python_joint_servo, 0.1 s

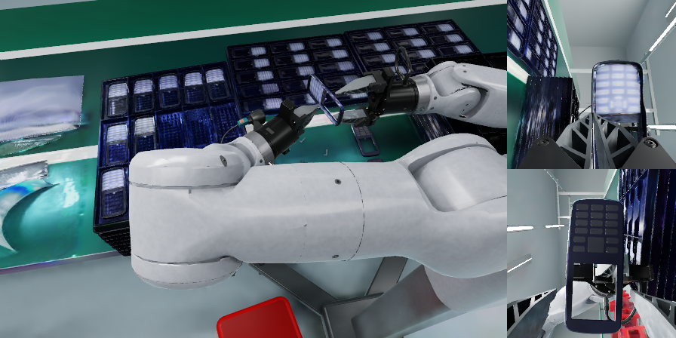R joints -46 -59 20 -104 143 26 -3, 320 194 274, -2 100 0, 0 0 -100, 65. L joints 100 11 -50 -107 -140 26 -59, 340 227 247, 51 -86 -1, 0 -1 100, 1. Camera -125 440 762, 55 -9 -83, -17 -99 -1
right.servo_j([-0.805, -1.025, 0.357, -1.816, 2.488, 0.460, -0.044])
right.gripper.move(0.065)
left.servo_j([1.740, 0.193, -0.870, -1.859, -2.440, 0.452, -1.033])
left.gripper.move(0.001)

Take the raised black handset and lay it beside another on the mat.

right.gripper.move(0.066)
left.servo_j([1.738, 0.188, -0.876, -1.866, -2.444, 0.448, -1.024])
left.gripper.move(0.000)
